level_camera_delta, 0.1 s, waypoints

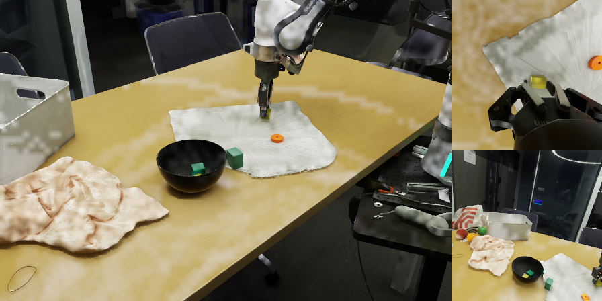R 124 581 1229, 0 100 0, -22 0 -98, 55. Camera 606, 0 51 86, 100 0 0

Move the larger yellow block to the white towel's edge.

R505501496501502500501
